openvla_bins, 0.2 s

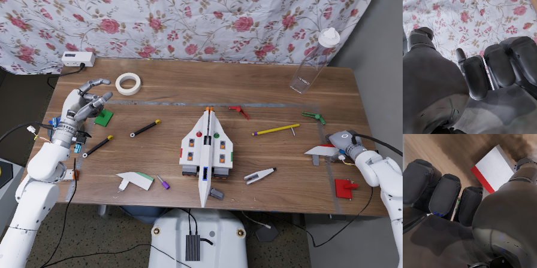R 551 69 1003, 26 40 88, -10 92 -39, 67, tips -48 -130 235, -45 -210 237, -13 -144 135, 8 -147 132, 28 -154 129. L -281 -133 724, 94 -31 13, -32 -71 63, 45, tips -64 139 226, -64 195 227, -25 147 126, -5 154 128, 13 161 121. Camera 947, 1 -43 -90

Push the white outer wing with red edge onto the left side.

128 128 129 128 127 126 168 129 127 128 128 128 128 128 128 128 128 128 128 128 128 128 128 128 128 128 128 128 127 128 128 128 128 128 128 128 128 128 128 128 128 128 128 128
